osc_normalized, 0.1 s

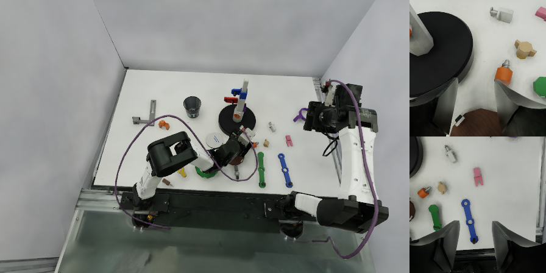R 268 -341 252, 56 -5 -83, -7 -100 1, 45. L 296 -114 63, 77 -59 -24, -63 -78 -7, 49. Camera -159 42 930, 47 3 -88, 6 -100 0

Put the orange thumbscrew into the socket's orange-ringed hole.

[0.000, 0.000, 0.000, 0.000, 0.000, 0.000, 0.03, -0.022, -0.009, -0.027, 0.007, 0.013, -0.045, -0.01]
